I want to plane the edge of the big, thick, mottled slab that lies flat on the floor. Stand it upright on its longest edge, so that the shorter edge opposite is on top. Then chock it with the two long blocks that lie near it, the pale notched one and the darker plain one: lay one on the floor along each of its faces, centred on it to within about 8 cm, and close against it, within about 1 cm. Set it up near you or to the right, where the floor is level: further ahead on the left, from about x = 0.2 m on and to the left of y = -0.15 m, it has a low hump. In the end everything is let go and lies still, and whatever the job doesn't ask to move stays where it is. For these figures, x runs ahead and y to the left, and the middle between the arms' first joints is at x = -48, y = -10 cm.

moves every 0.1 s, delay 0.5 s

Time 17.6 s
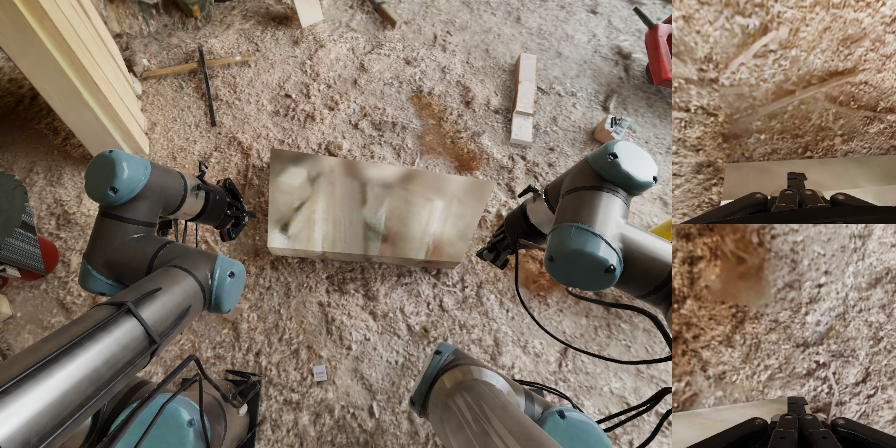C566 R570676304479598495447484417000 L450675327535591523488480597000

R497517504 L505517502
R496519504 L506519502
R496521503 L505522501
R496522502 L504522501
R497522501 L503523500
R497521500 L503521500
R497520500 L502520499
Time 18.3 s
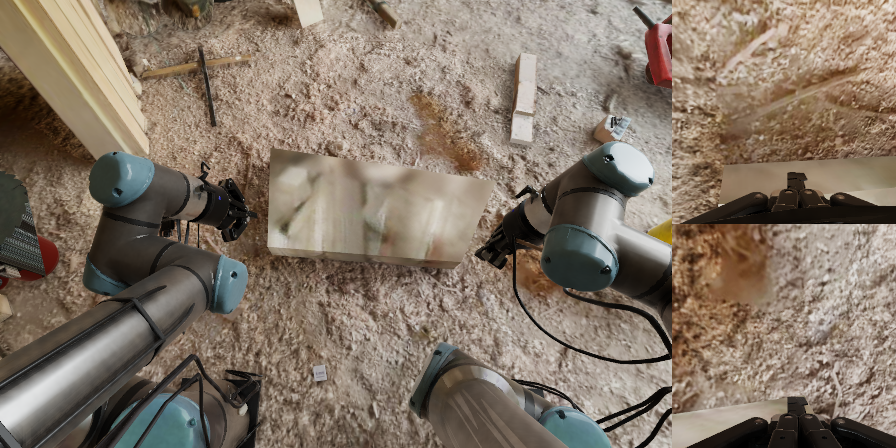C566 R570678305479598495446484417000 L451677328535591523488480597000

R497519500 L502519499
R498517500 L502518499
R498516500 L502516499
R498514500 L502515499
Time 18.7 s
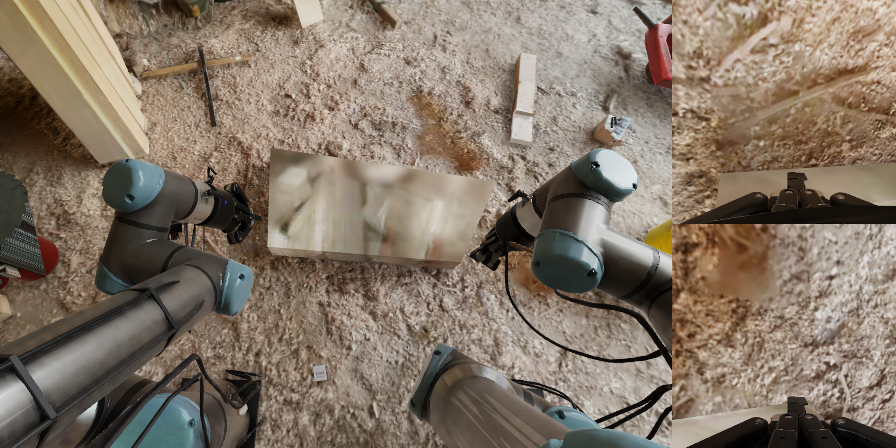C566 R569683306479598495446484417000 L452682328535591523488480597000

R498513500 L501513499
R498511500 L501511499
R497509500 L502509499
R496507500 L504507498
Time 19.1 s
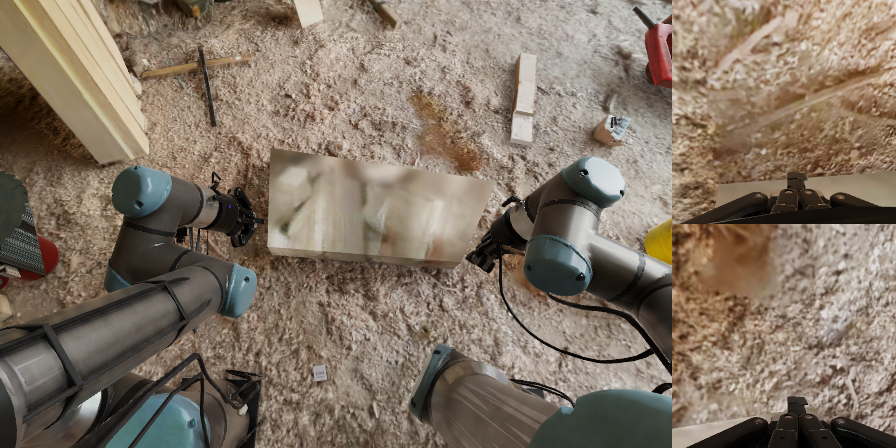C566 R568687306479598495446484417000 L452687328535591523488480597000

R495506500 L505506498
R494505500 L506505498
R495504500 L505504498
R495501500 L504501499
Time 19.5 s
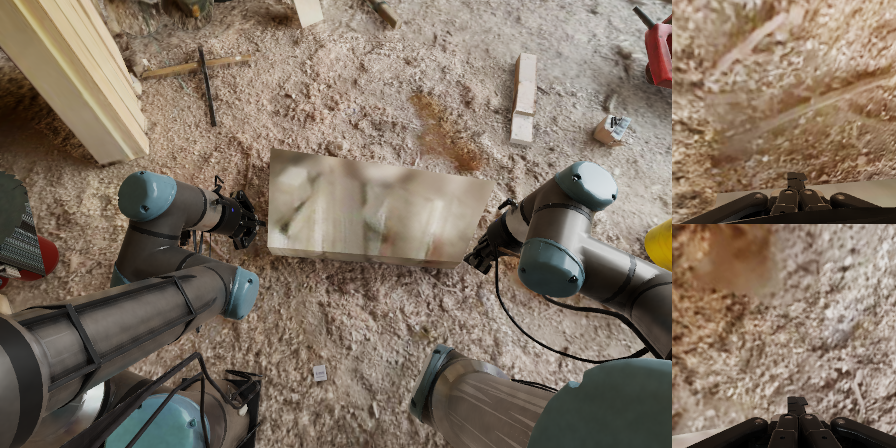C566 R568690306479598495446484417000 L453690328535591523488480597000

R495498501 L504498499
R495496501 L504496499
R495494501 L504494499
R496492501 L504492499
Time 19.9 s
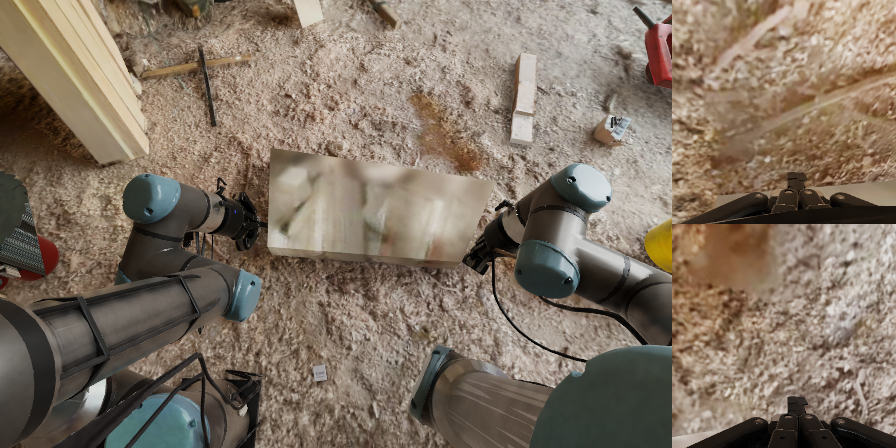C566 R567692306479598495446484417000 L454691328535591523488480597000

R495491502 L504492499
R496493502 L504493499
R497494502 L503495499
R497496502 L502497499
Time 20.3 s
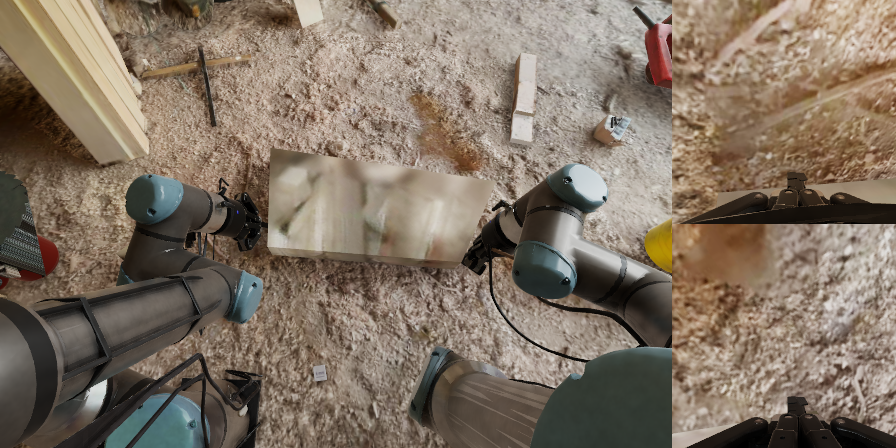C566 R566692306479598495446484417000 L454691327535591523488480597000

R498497501 L502498500
R498498501 L502498500
R498499501 L502499500
R498499501 L502499500
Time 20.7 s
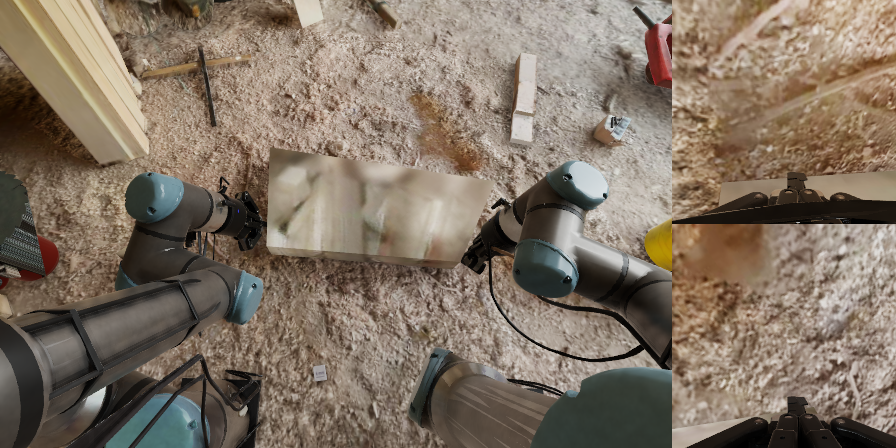C566 R565690306479598494446484417000 L455689327534591523488480597000

R498499501 L502499500
R498499501 L502499500
R498499501 L502499500
R498499501 L502499500
R498499501 L502499500
R498499501 L502499500
R498499501 L502499500
R498498501499500501500 L503497500499500500500
R498497501 L503496500
R498495501497500501500 L503493501497500500500
R499493502496500501500 L503491502496500500500
R499491502495500501500 L503489502495501500500
R499489502494500502500 L503487503494501500500
R499487503493500502500 L503485503493501501500
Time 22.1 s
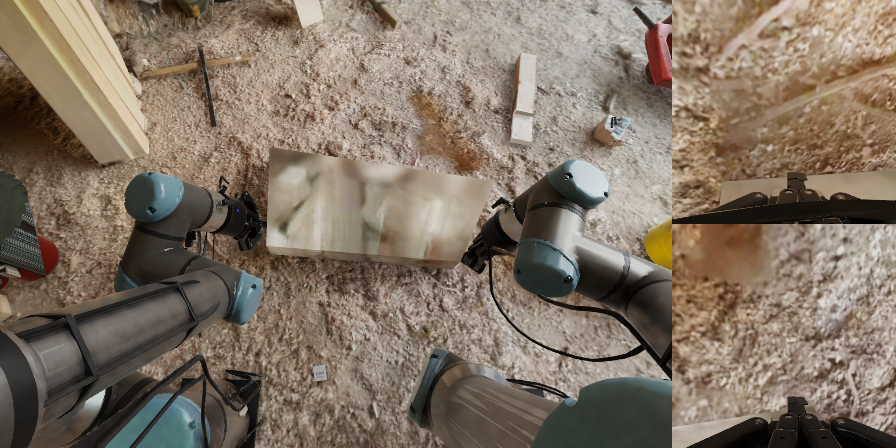C566 R565689306479598494446484417000 L455689327534591523488480597000

R499485503492500502500 L503483504492500501500
R499484504491500502500 L504481504491500501500
R499483505491499502500 L504480505491500501500
R499482505491499502500 L504479505491500501500
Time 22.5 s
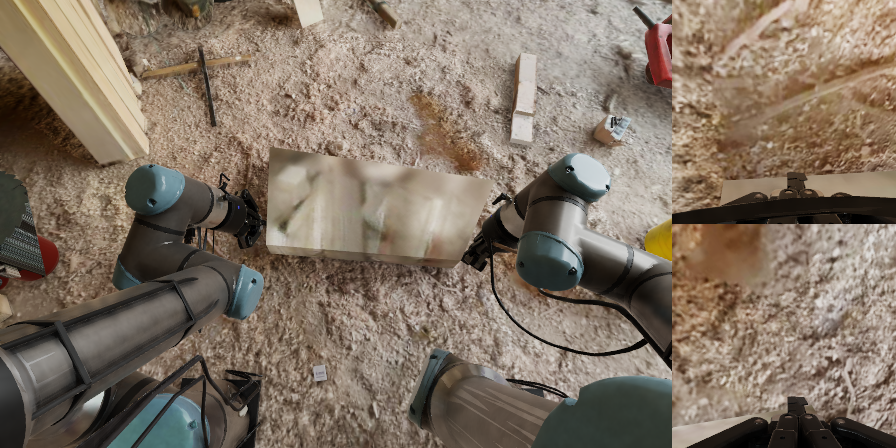C566 R565688306479597491446481418000 L455688327533592520488483598000

R500482506490499503500 L504479506491500501500
R500481507490500503500 L504478507491500501500
R500481507490500503500 L504478507490500501500
R500481508491500502500 L504478508490501501500
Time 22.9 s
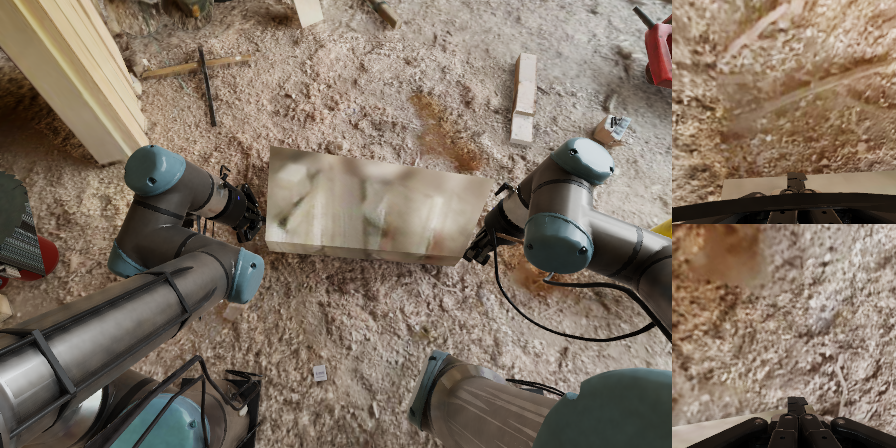C566 R565685307478596485446475420000 L455685328532594513488490599000

R500480508491500502500 L505478508490501501500
R500480509491500502500 L505478509490501501500
R500480509491500502500 L505478509490500501500
R501480510491500503500 L505478510490500501500
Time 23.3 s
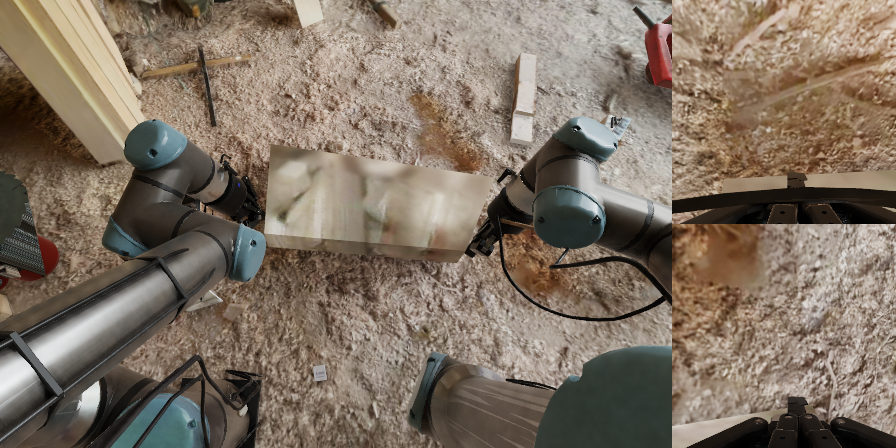C566 R566681308476594477447468422000 L455680329530595506488498599000

R501480511491500503500 L505478511490500501500
R501480512491500503500 L505478512490500501500
R501480513491500502500 L506477513490500501500
R501484510493500502500 L505482510493500501500
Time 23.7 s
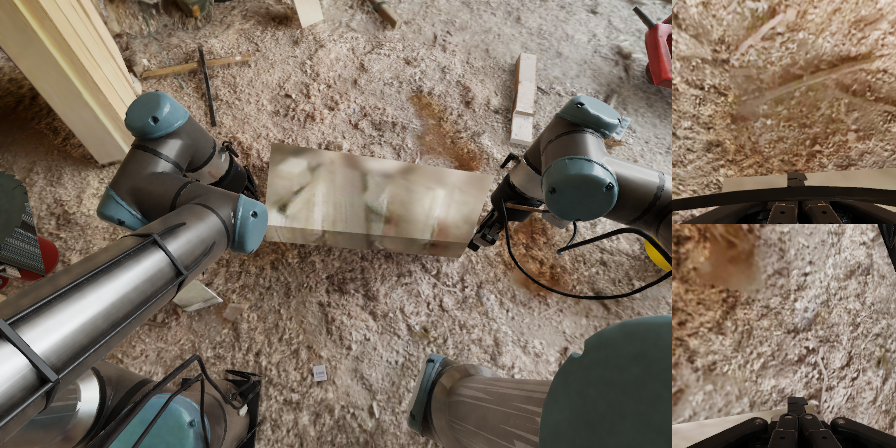C566 R566676309475592470447461425000 L456675331529596498488506599000

R501484511493500501500 L505482511493500501500
R501484512493500502500 L505482511493500501500
R501487510495500501500 L505486510494500500500
R501486512495499501500 L505485511493500500500
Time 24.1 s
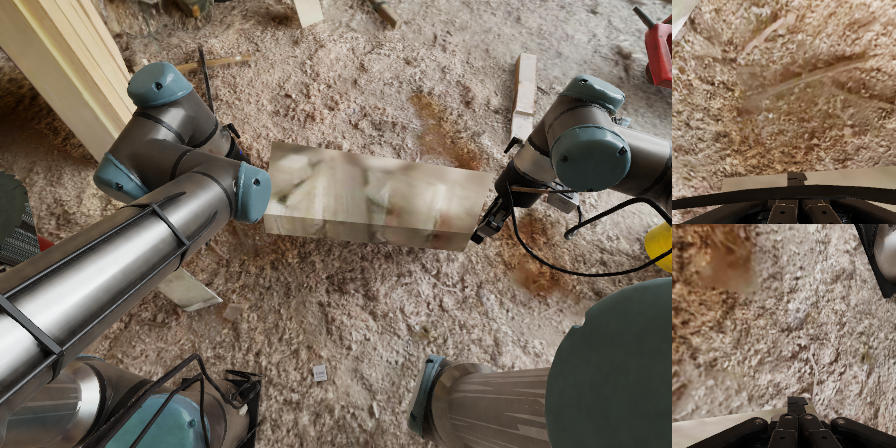C566 R566671312473589463448454428000 L456671333527596490488514598000

R501485513494499501500 L505484512493500500500
R501487512495499501500 L505486511494500500500
R501486513495500502500 L505485513494500501500
R502486514495500502500 L506484514493500501500
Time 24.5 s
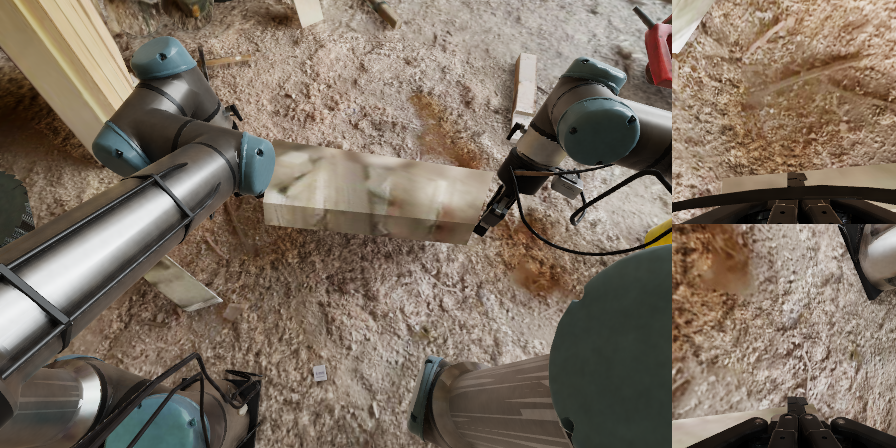C566 R567667314472586458448449431000 L457667336526595483488520597000

R501487513495500502500 L505485513494500501500
R502486515495500502500 L506485515494500500500
R502486516495500501500 L506485516494500500500
R502486516495500501500 L506485516494500500500
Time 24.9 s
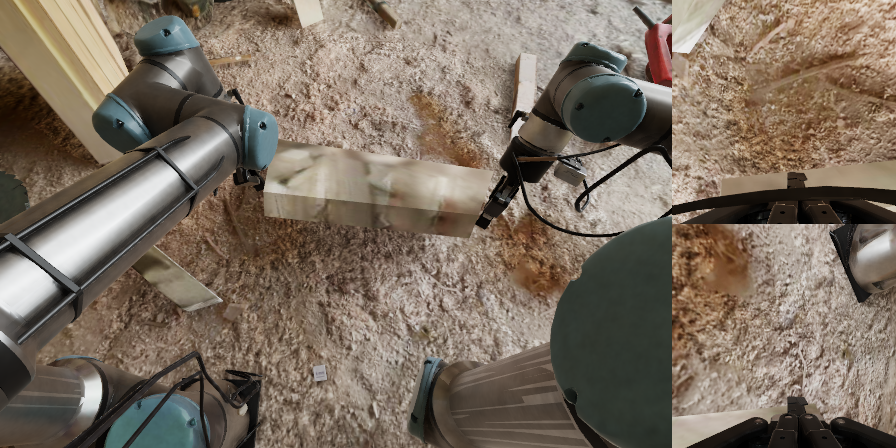C566 R567664317472584454449446433000 L457663338525594478487525596000

R502486518495500501500 L506485518493500500500
R503486519495500501500 L507485519493500501500
R503486519495500501500 L507485519493500501500
R503487520496500501500 L507485520493500501500
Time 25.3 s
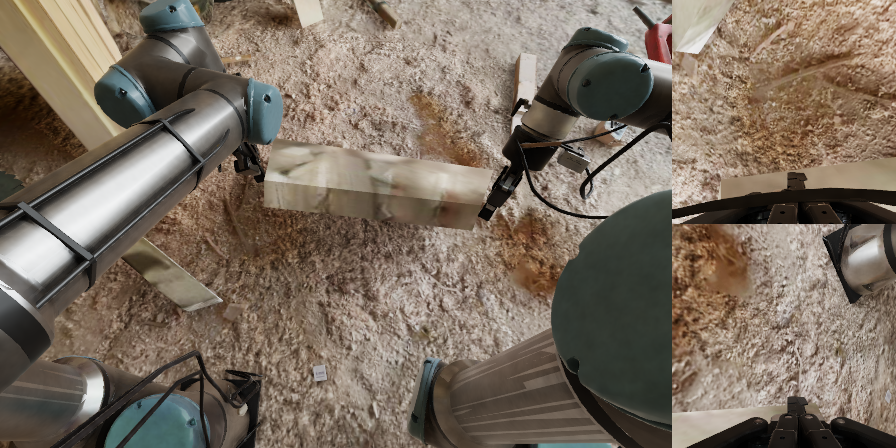C566 R568661320470582450450442435001 L458660341524593473487530594000

R503488521496500501500 L507486521494500501500
R503488521496500501500 L507486521494500500500
R502490518497500501500 L507489518495500500500
R502491518 L507490518496500500500
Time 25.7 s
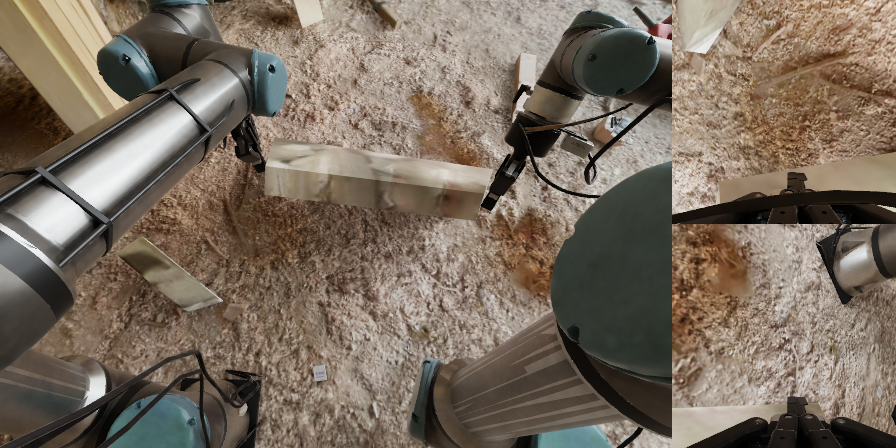C566 R569657324470579447450439438001 L459656345523592468487535593000

R503491519498500501500 L507490519496500500500
R503491520 L507490520496500500500
R503492519498500501500 L507491519496500500500
R503493520 L507491520496500500500
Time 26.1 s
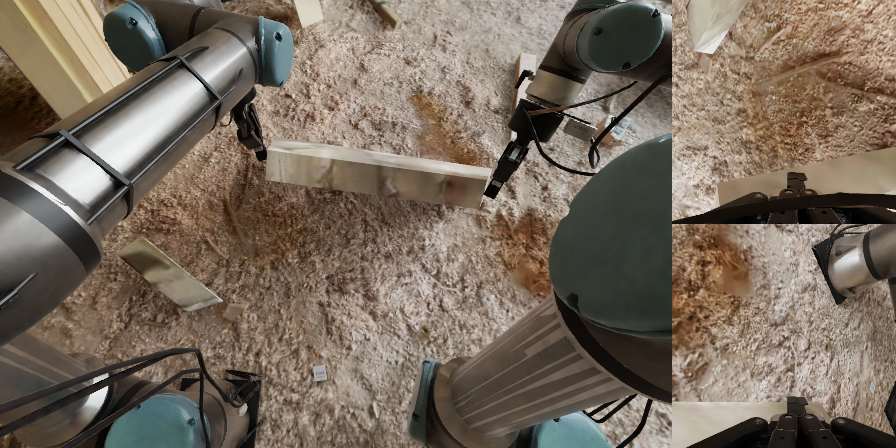C566 R570654328469577444450437440001 L460653350522590463486540591000

R503493520 L507492521496500500500
R503493521 L508492522496500500500
R503494520498500501500 L507493520496500500500
R503495520 L507494521496500500500
